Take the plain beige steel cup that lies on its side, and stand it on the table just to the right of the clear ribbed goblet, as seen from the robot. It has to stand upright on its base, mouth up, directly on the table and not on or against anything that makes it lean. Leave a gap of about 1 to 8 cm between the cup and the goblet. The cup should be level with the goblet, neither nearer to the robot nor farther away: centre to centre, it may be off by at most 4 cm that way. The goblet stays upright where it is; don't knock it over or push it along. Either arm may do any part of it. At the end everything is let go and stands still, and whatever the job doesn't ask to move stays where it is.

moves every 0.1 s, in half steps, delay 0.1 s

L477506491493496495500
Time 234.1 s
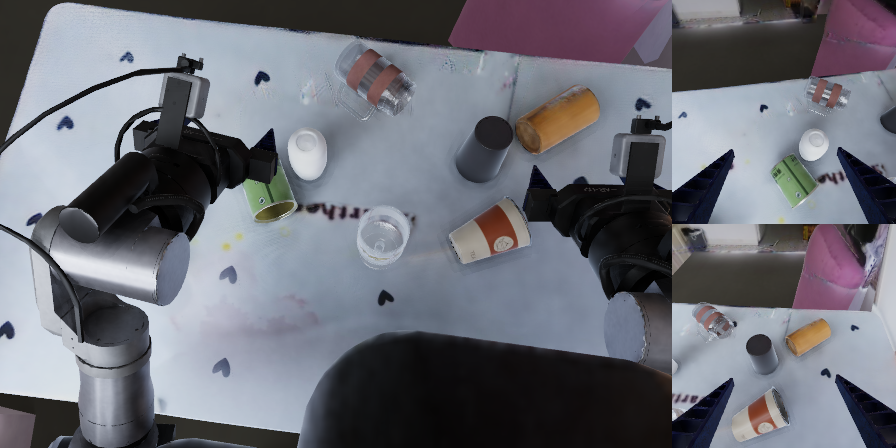C572 R573667325499557582600501500103e568664219 L467668341524555580596497473103e441665236

L451512480487494492500
L435516478478488489500e435486508
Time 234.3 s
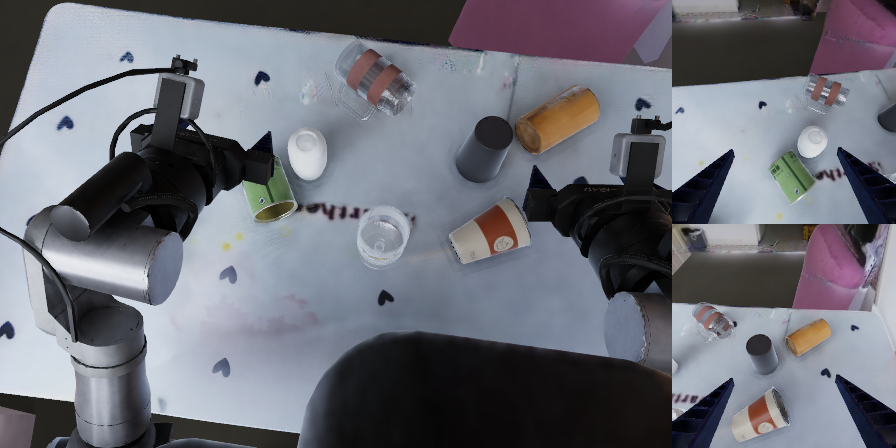C572 R573667325499557582600501500103e568664219 L464669340525557578596493474103e439664236

L435518478472484484500e426480518
L433522478472484485500
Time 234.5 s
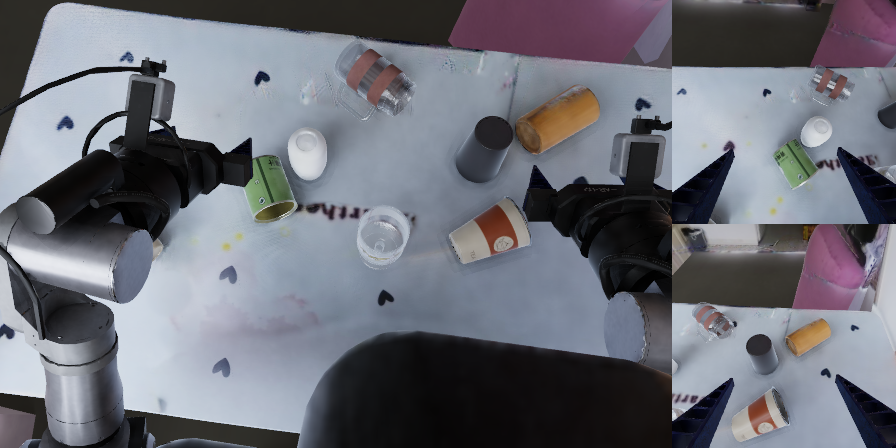C572 R573667325499557582600501500103e568664219 L458670337525563573597485480103e433663237

L435522480472484485500
L435526478472482485500e445478511
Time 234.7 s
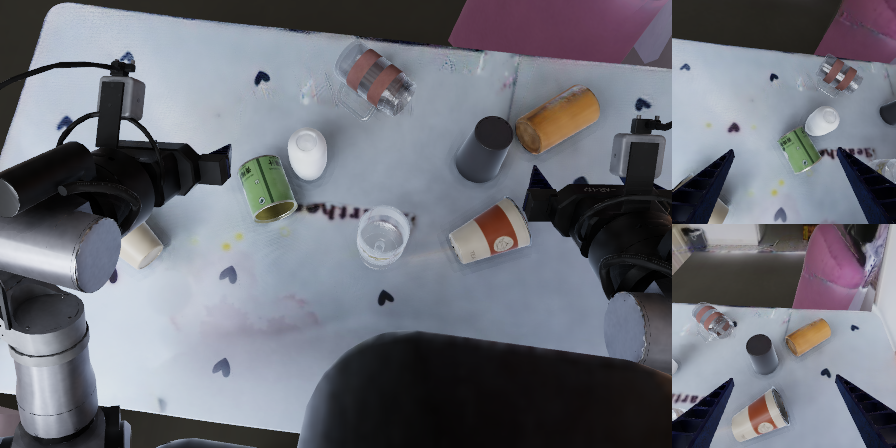C572 R573667325499557582600501500103e568664219 L452673335525569568597478487103e428661239

L433526478472480485500e436472506
L432532474470480488500
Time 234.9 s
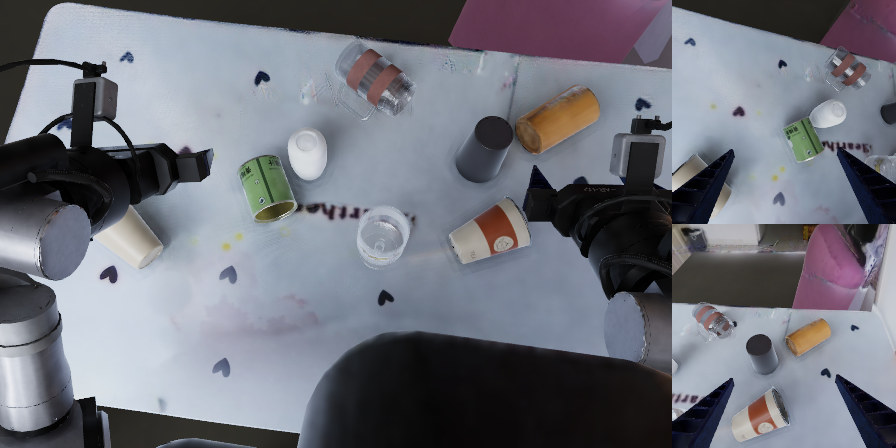C572 R573667325499557582600501500103e568664219 L446675333525574562596471496103e423659240

L434532476470480488500
L437532478470480488500e452472504
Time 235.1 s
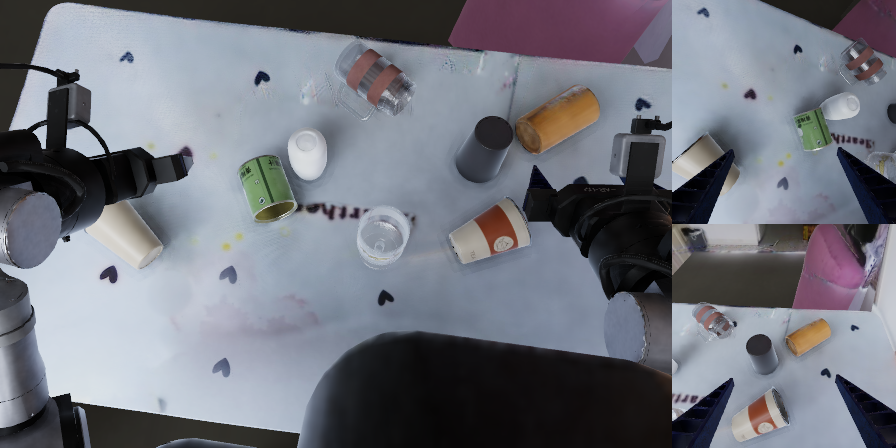C572 R573667325499557582600501500103e568664219 L439679330525580555594467506103e418657241

L439534480470478490500e444466501
L439538478471478494500
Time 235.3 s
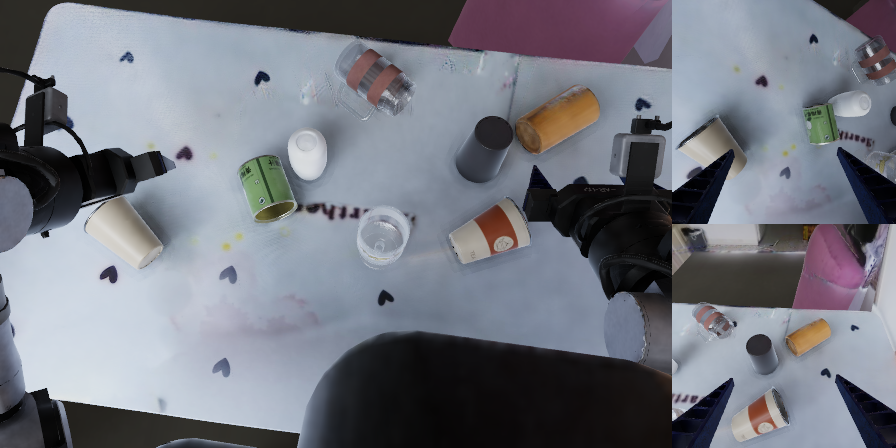C572 R573667325499557582600501500103e568664219 L433682328525584548591463517103e414654242

L446540475471478492500
L449536480471478492500e463470509
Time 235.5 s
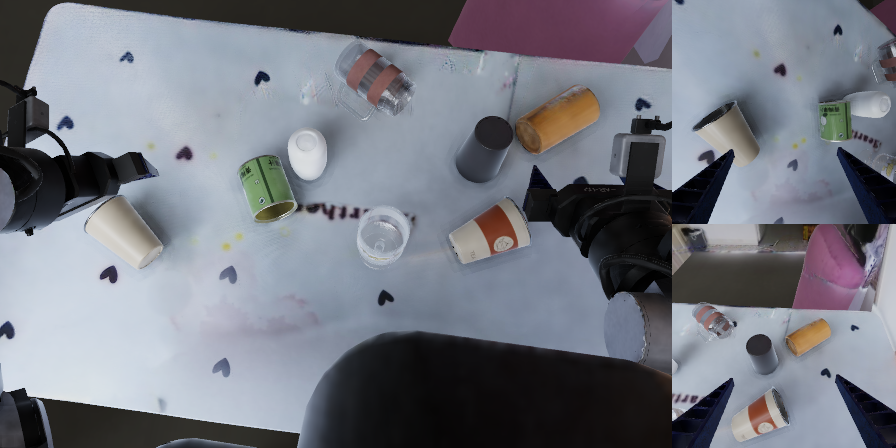C572 R573667325499557582600501500103e568664219 L428685326523587543590464525103e411652242

L451536482471478494500e457462510
L455542480469476496500
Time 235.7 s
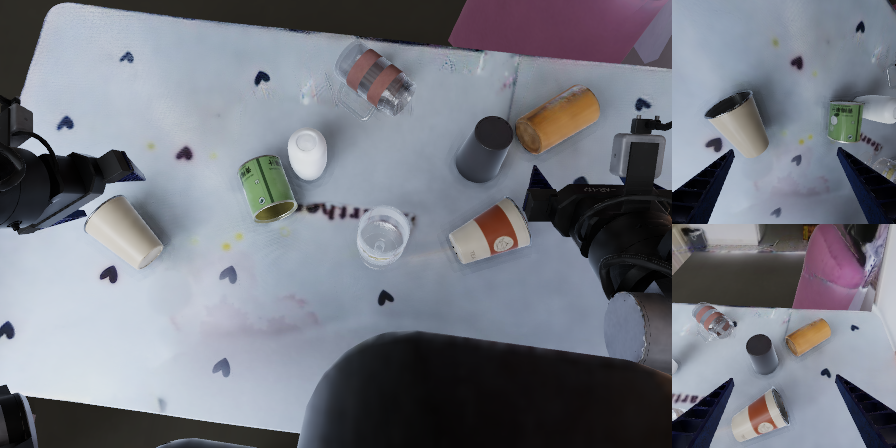C572 R573667325499557582600501500103e568664219 L422689323523591534585464539103e407649243

L463542483471476496500
L479524493484486498500e477474509
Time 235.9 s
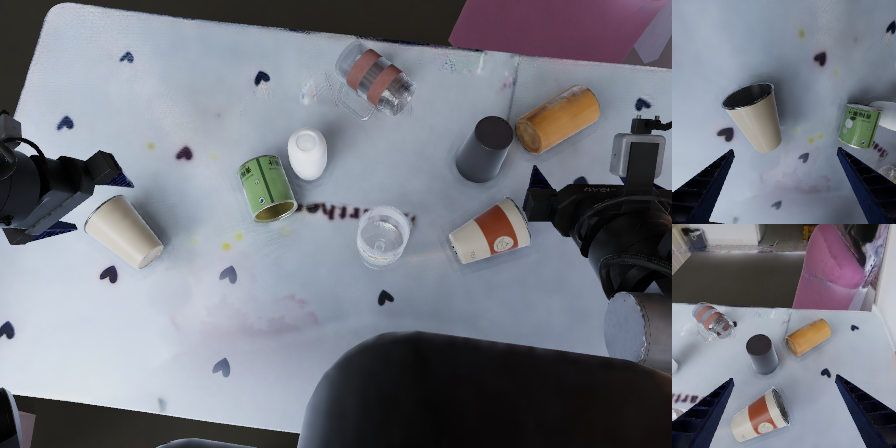C572 R573667325499557582600501500103e568664219 L417694321522594526580468550103e405646245

L483522494484488500500e473468510
L480530488478484501500
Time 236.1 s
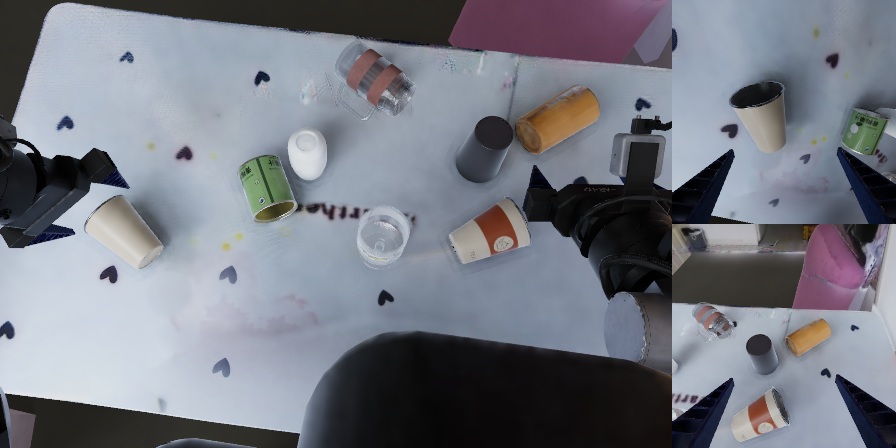C572 R573667325499557582600501500103e568664219 L416695321522595523578469555103e403644246

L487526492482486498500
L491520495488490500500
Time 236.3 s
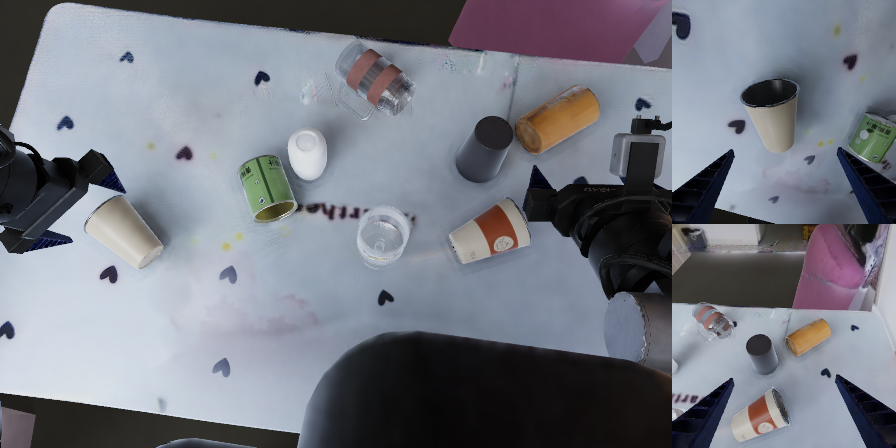C572 R573667325499557582600501500103e568664219 L414699320521597515574474563103e402642249

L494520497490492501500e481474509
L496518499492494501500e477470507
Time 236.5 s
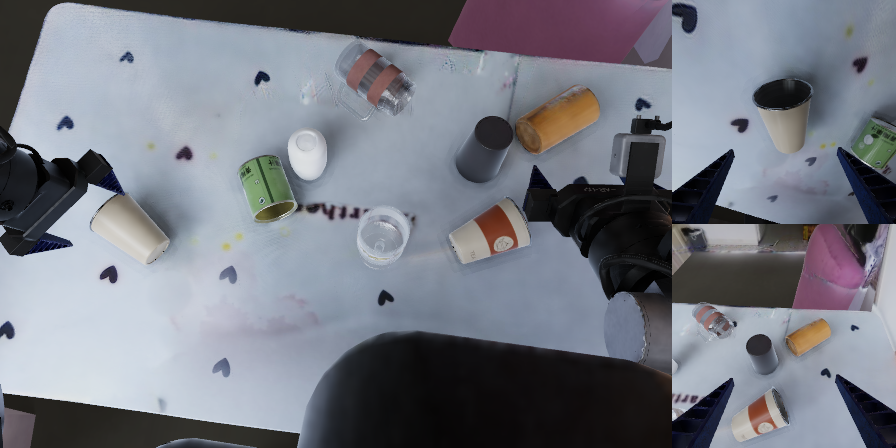C572 R573667325499557582600501500103e568664219 L414700320521597513571476566103e401641250

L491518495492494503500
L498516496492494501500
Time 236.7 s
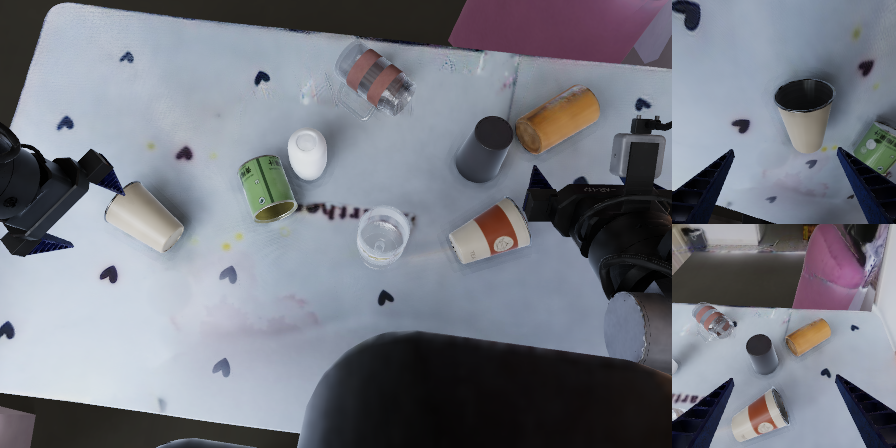C572 R573667325499557582600501500103e568664219 L413702319520597510570479568103e399638251

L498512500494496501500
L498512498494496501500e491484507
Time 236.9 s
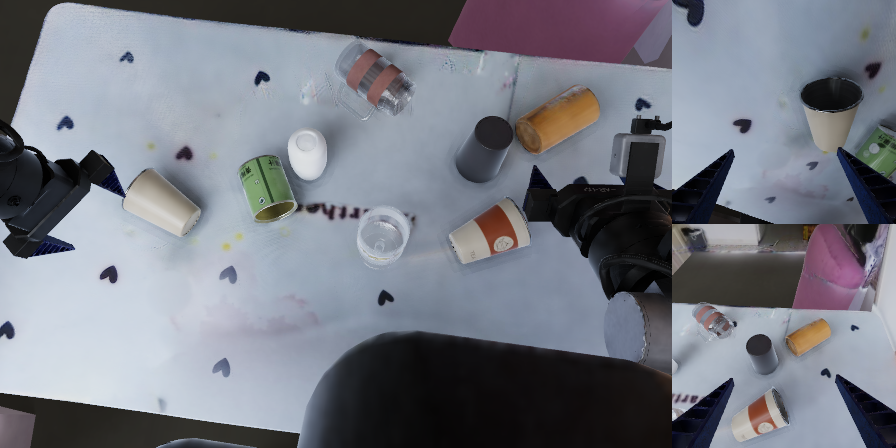C572 R573667325499557582600501500103e568664219 L412704319519598508569480570103e400638252

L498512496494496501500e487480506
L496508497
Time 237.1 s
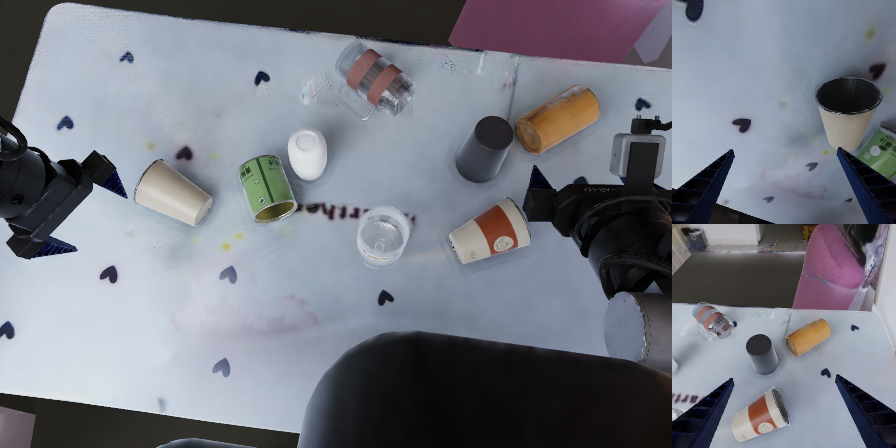C572 R573667325499557582600501500103e568664219 L413705319519598507567482572103e399636252

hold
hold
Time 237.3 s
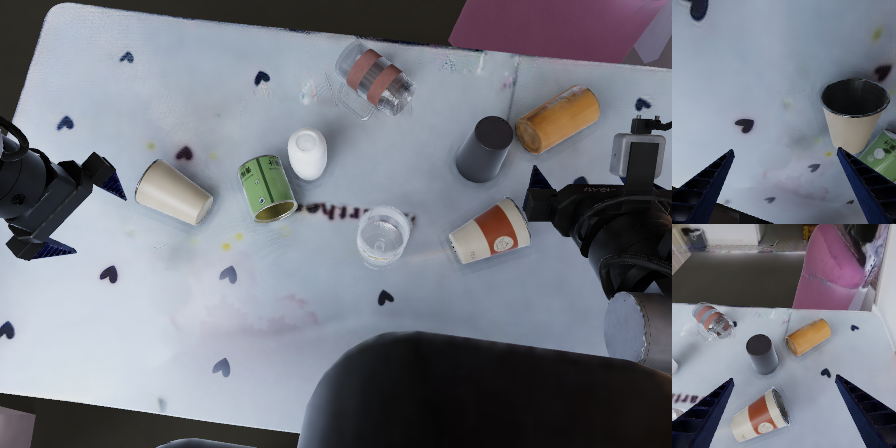C572 R573667325499557582600501500103e568664219 L412705319519598506567483572103e398635253

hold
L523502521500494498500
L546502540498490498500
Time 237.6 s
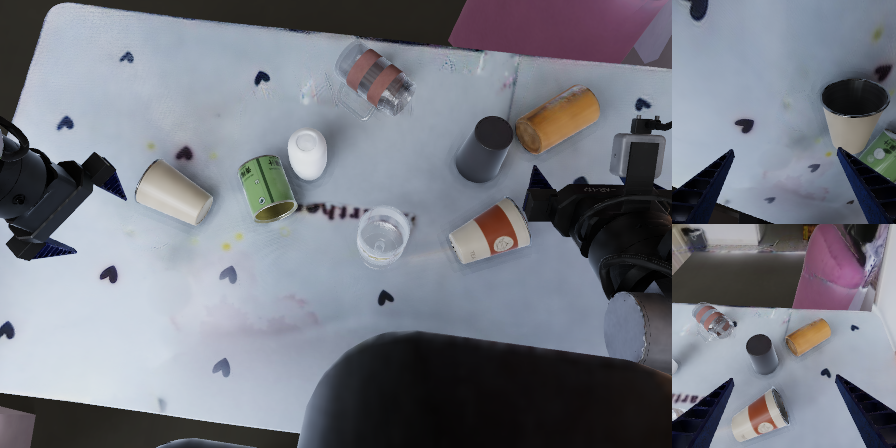C572 R573667325499557582600501500103e568664219 L413706319519598506566483573103e399636254

L545502539500494498500
L543508537498492496500
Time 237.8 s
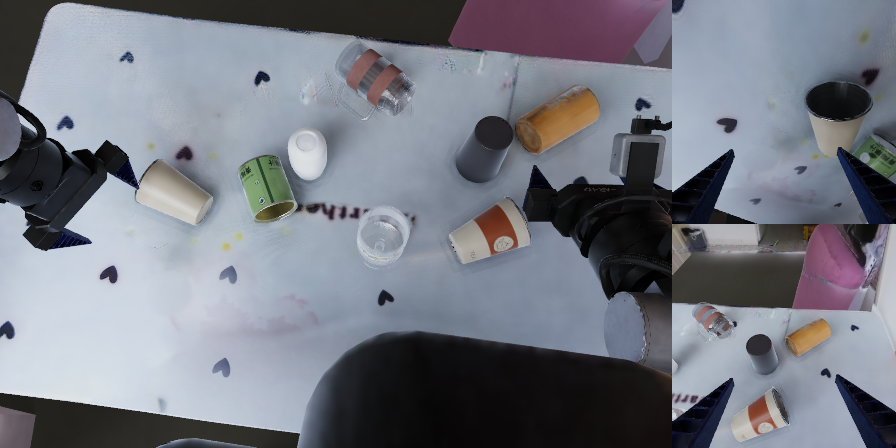C572 R573667325499557582600501500103e568664219 L418706324520598506564482575103e402636257

L548516540498486496500e525498539
L545512535498490496500e520496532
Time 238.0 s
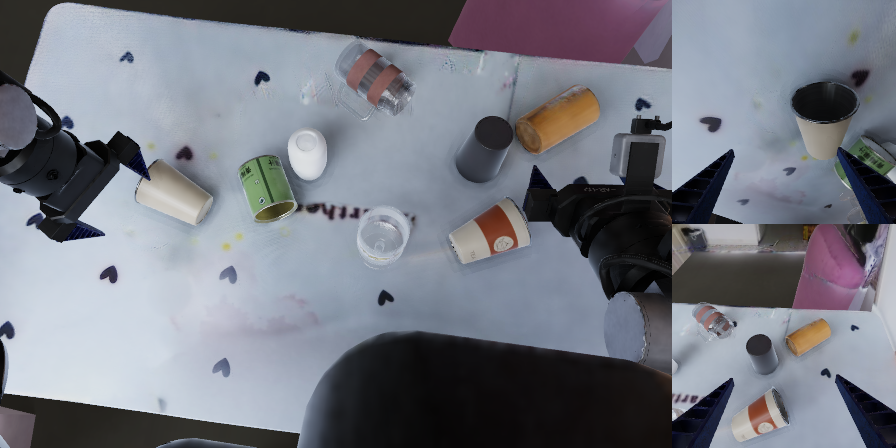C572 R573667325499557582600501500103e568664219 L422707328521598506560482578103e404637261

L536524528498490498500
L536536530498488496500
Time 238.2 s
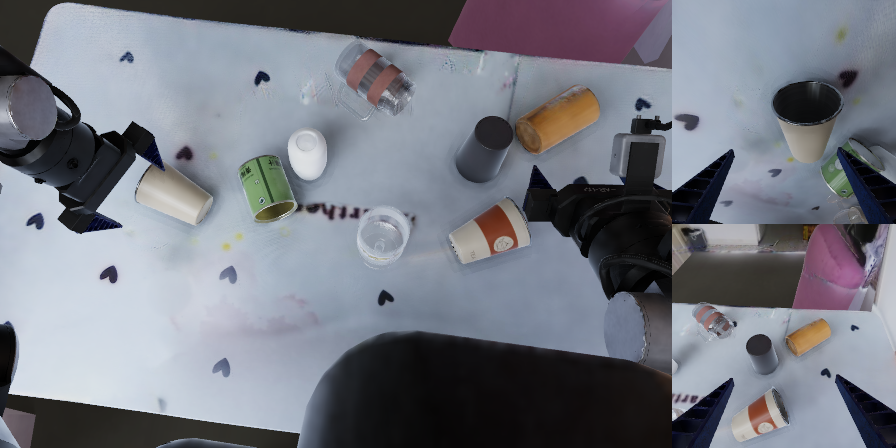C572 R573667325499557582600501500103e568664219 L426708331522597506557482580103e407636264

L535538522496490497500
L518520512498494498500
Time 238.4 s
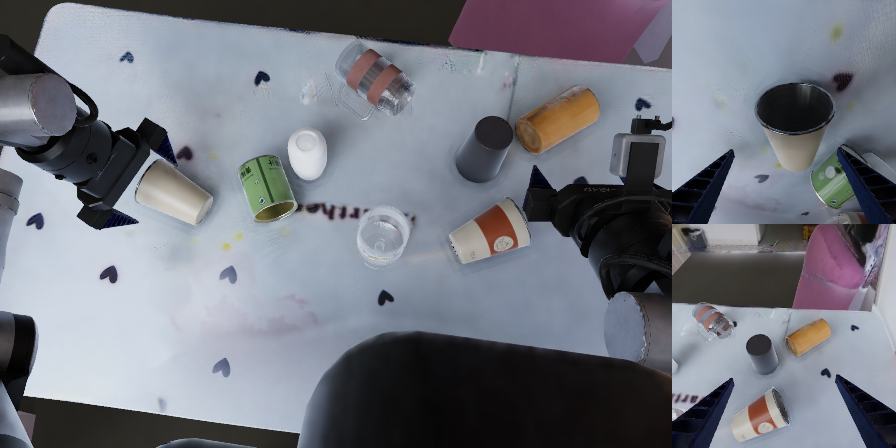C572 R573667325499557582600501500103e568664219 L430712334523597506553482583103e410638267

L511520507
L507526505500498500500
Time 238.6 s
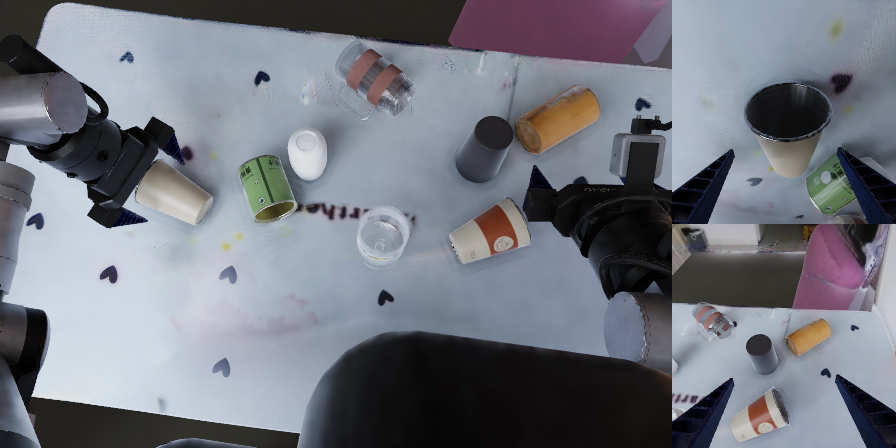C572 R573667325499557582600501500103e568664219 L432714335523597506552482584103e412638269

L508528503
L504522501500498500500
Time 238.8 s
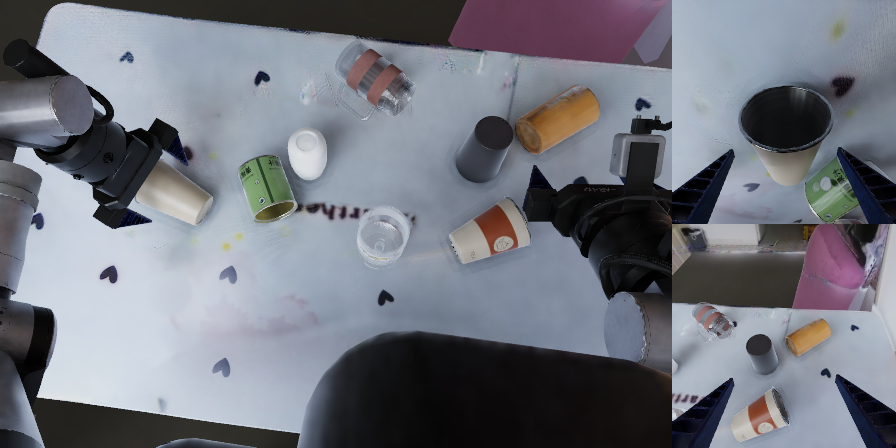C572 R573667325499557582600501500103e568664219 L433717336523597506551482584103e413639269

L504516501
L504514499
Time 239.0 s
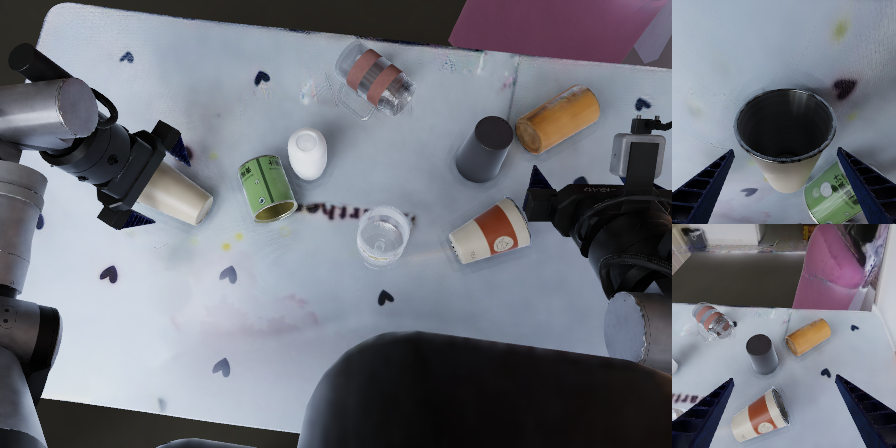C572 R573667325499557582600501500103e568664219 L433719336523597507550482584103e414639269

L504514501498498500500
L502512502
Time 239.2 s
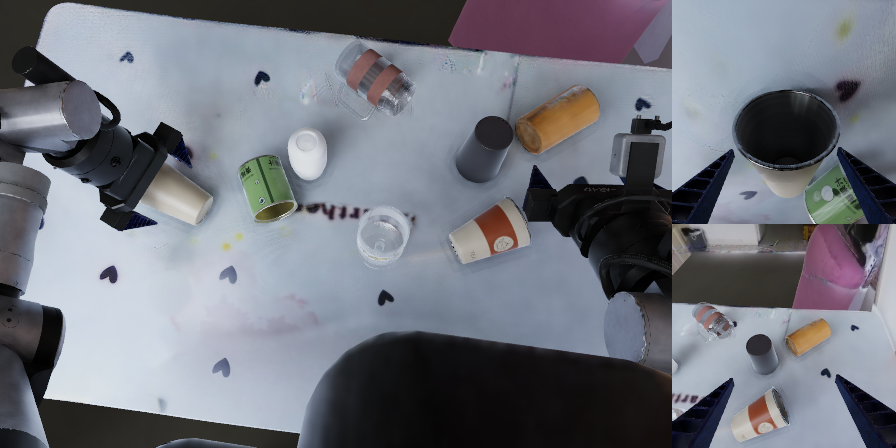C572 R573667325499557582600501500103e568664219 L434720336523597507550482585103e415639270

L502512502
L502512502
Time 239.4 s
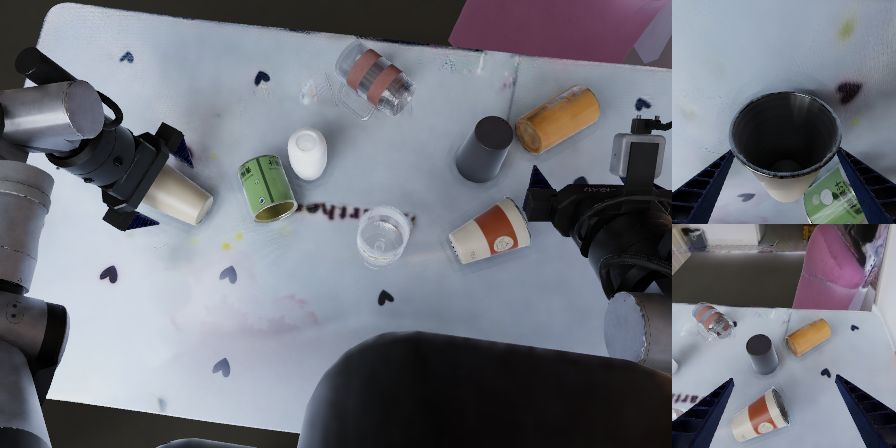C572 R573667325499557582600501500103e568664219 L434721336523597506549483585103e416639270

L504508499
hold
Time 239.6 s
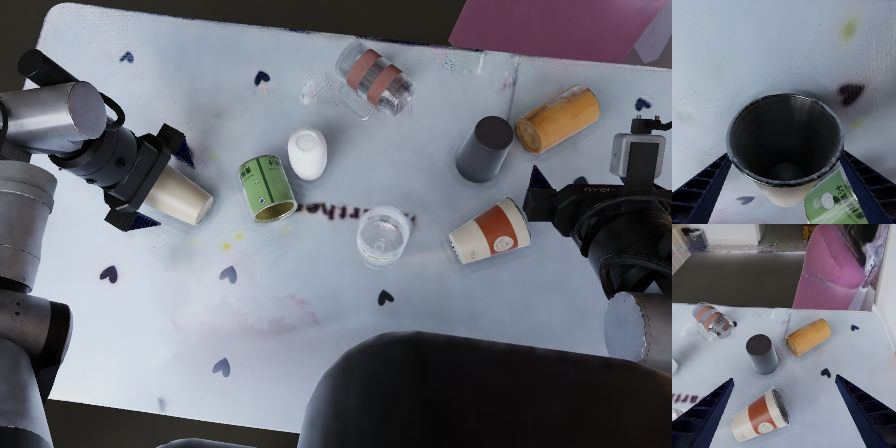C572 R573667325499557582600501500103e568664219 L434722337523597506549483585103e416640271

hold
hold
